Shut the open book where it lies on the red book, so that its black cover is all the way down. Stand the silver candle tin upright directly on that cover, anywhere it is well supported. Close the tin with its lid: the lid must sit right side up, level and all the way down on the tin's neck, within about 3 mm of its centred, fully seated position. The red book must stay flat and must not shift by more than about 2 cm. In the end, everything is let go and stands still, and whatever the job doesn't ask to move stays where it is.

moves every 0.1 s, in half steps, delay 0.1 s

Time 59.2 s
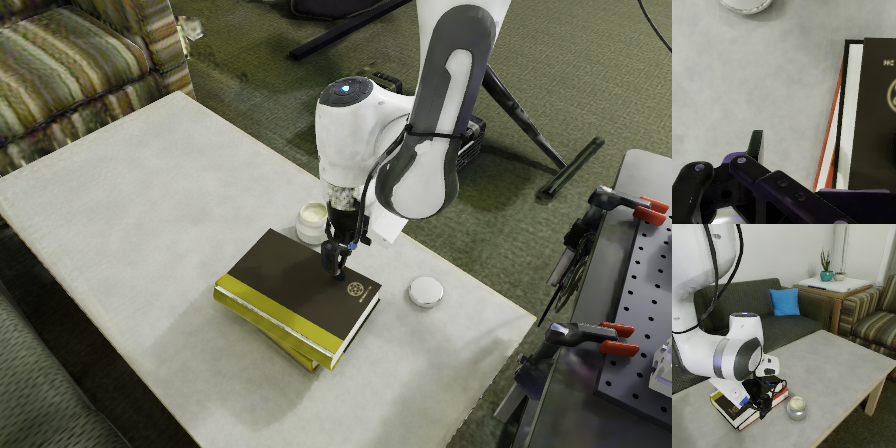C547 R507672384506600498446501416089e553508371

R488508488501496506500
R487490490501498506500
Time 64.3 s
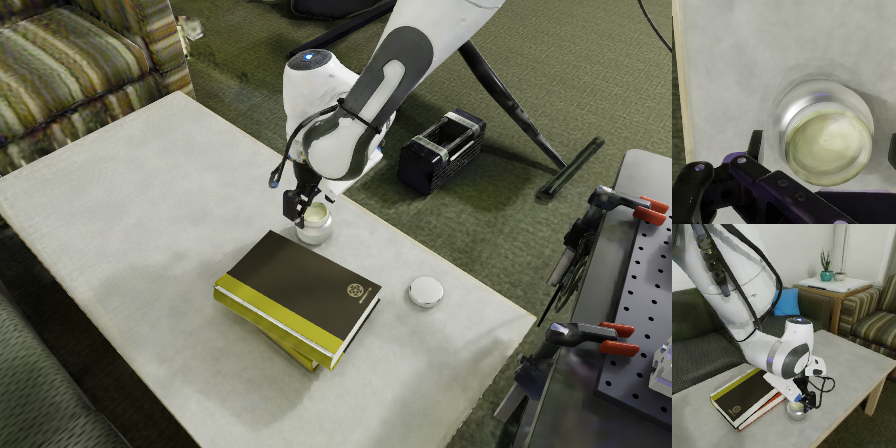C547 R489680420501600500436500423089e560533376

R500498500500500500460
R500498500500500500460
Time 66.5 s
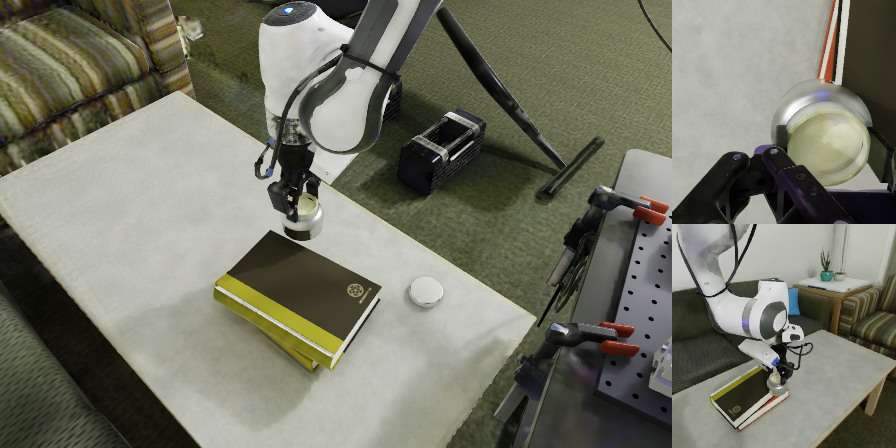C547 R485654396501600499448500415058e556501372

R521466341502474502490e465426426
R517474381504480503490
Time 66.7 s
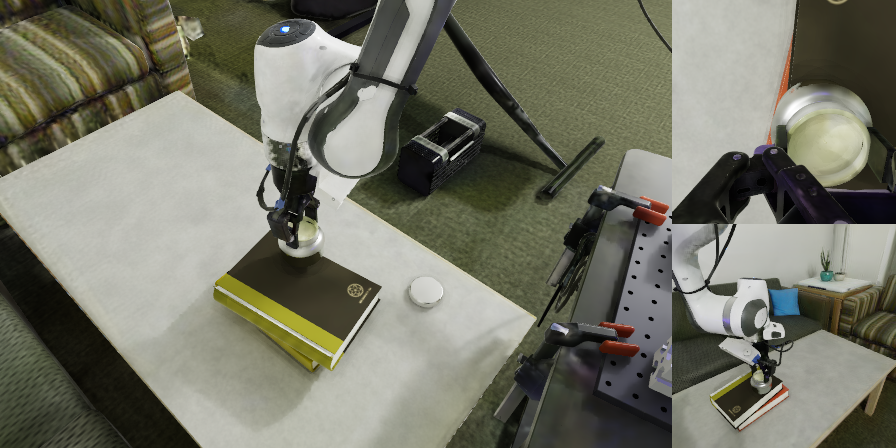C547 R486653382502600498454499411058e553497367

R512478413504484503490
R509498453504492503490
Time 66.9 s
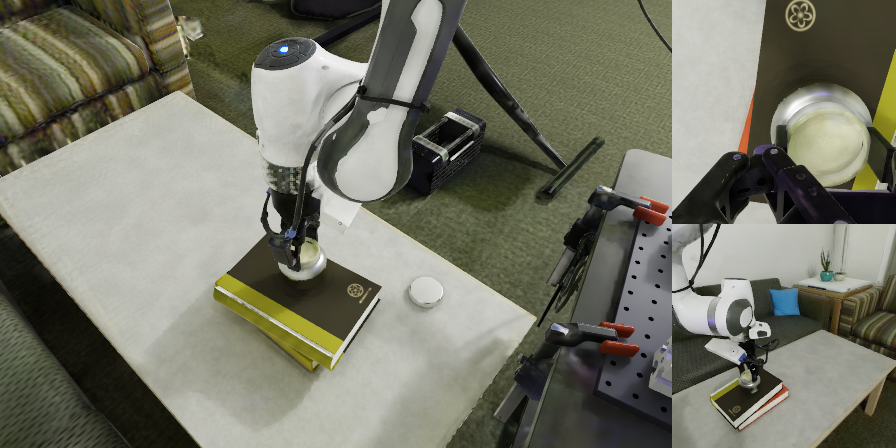C547 R486654372502600499459500409058e549495362

R507514481
R505520497
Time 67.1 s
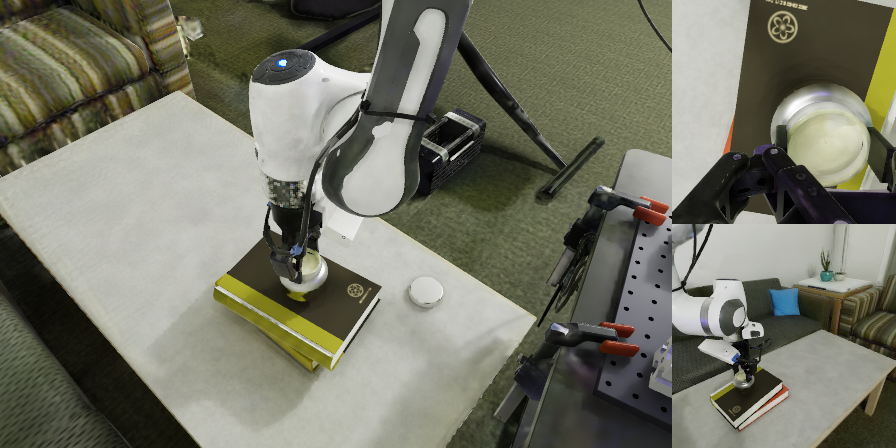C547 R487654368503600499462501408058e548495360

R500524500
R494520497499500506490
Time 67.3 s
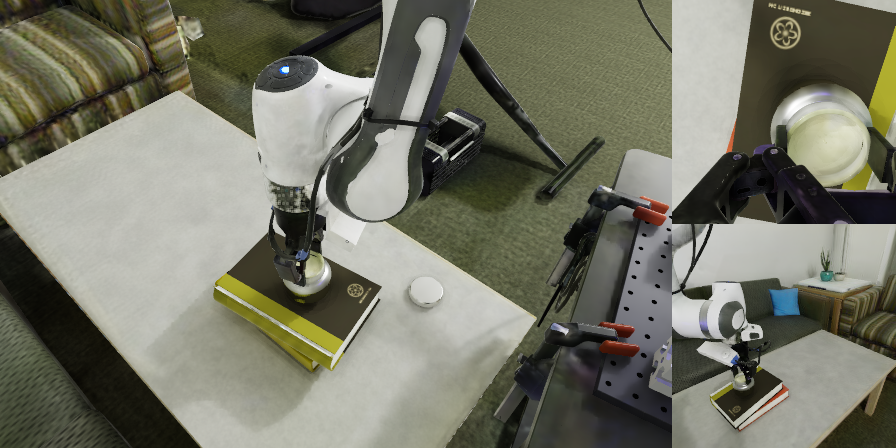C547 R489656369503600500462501408058e547495359

R486516496501500506490
R483510495501498506490
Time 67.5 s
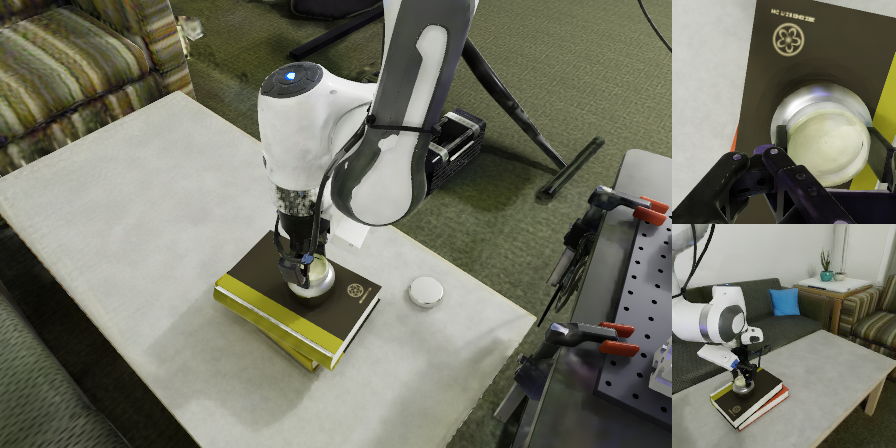C547 R490658369504600500461501408058e547497359

R482508497501498506490
R485508496501498506490
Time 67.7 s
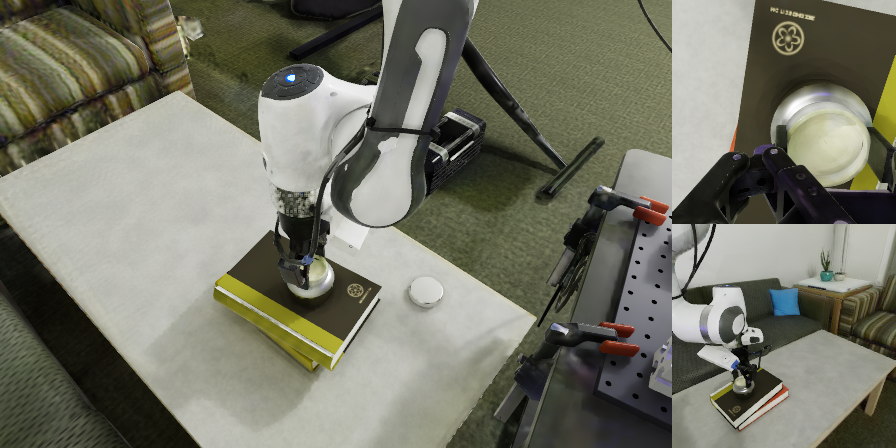C547 R489658369503600500461501408058e547497359

R486508496
R487508494
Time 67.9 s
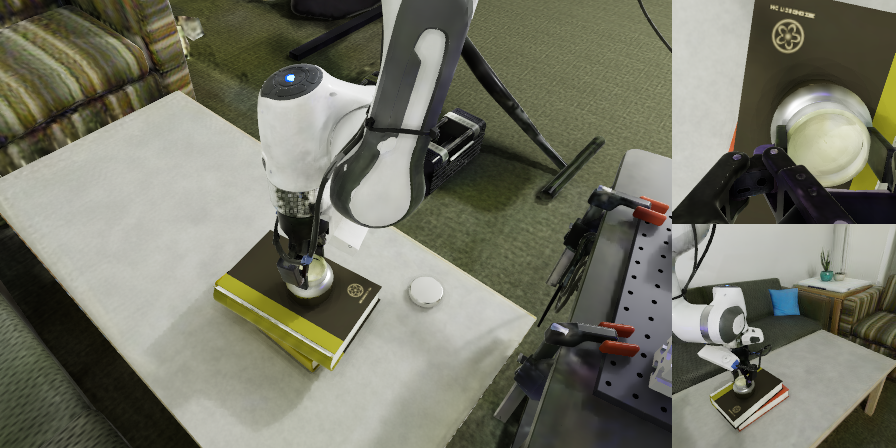C547 R489658369503600500461501408058e547497359

R487508494
R487508494
R491508494
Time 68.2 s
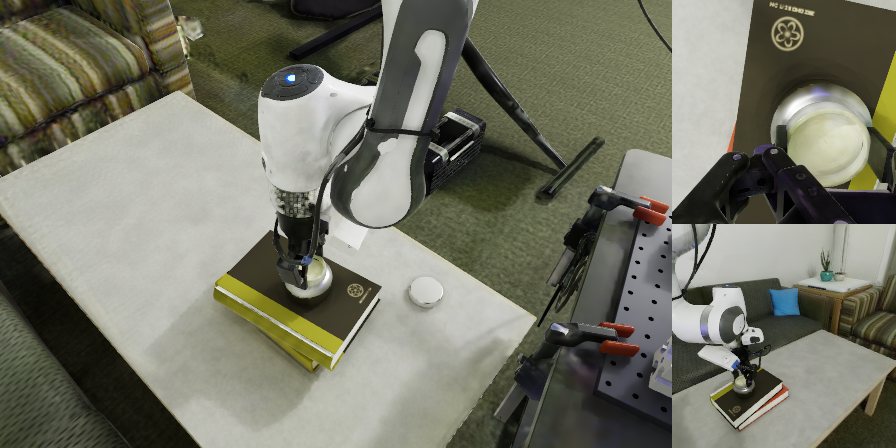C547 R488658369502600500462501408058e547497359

R495508495
R497508495
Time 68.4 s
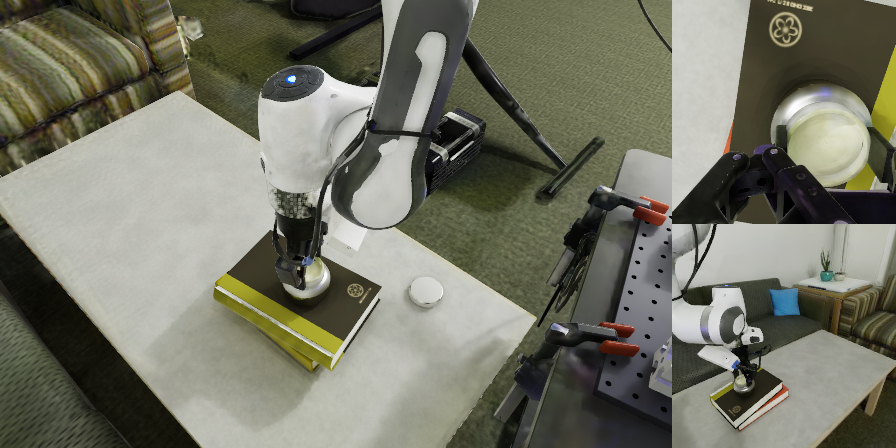C547 R488658369501600500462501407058e546498359

R499508496
R498508498
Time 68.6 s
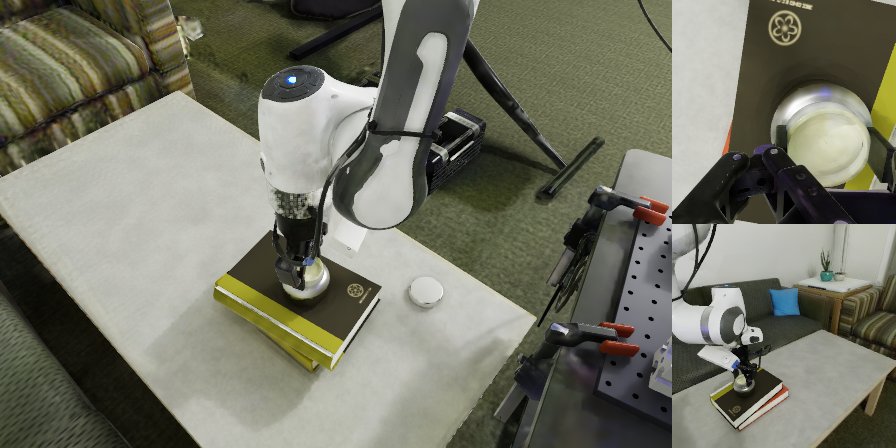C547 R488658369501600500462501407058e546498359

R498508498
R500502500500500500531
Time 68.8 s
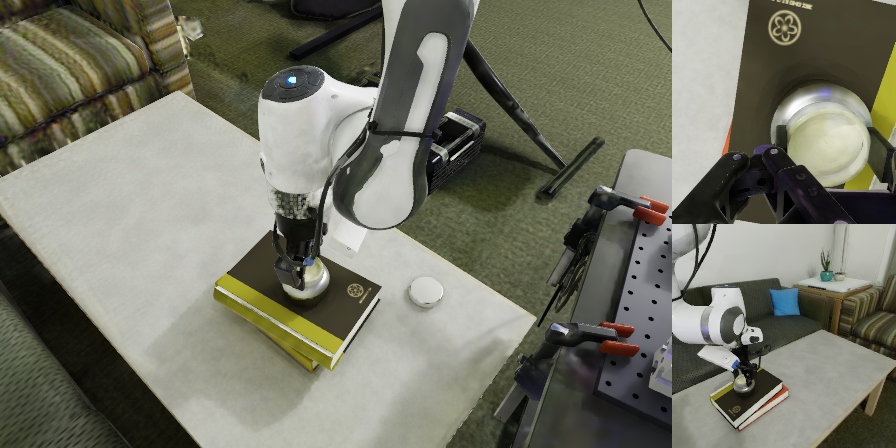C547 R488658369501600500462501407058e546498359

R500496502500500500531
R504478503500502500531
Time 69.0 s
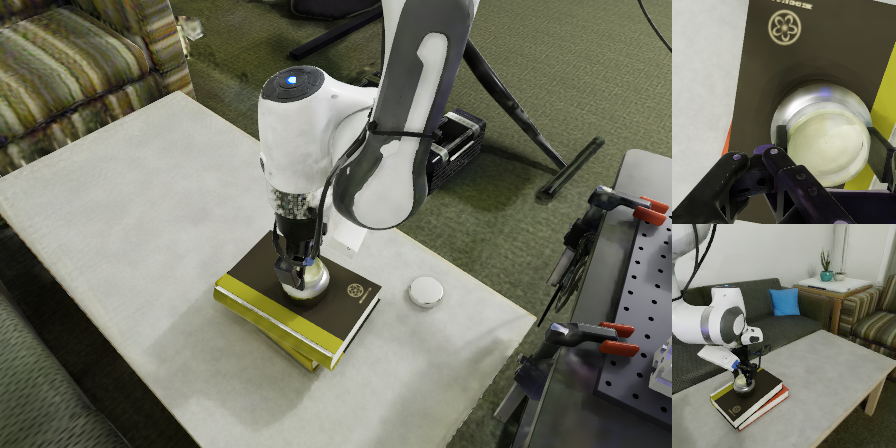C547 R488658369501600500462501407062e546498359

R506456503500502500523
R543444511498504500514
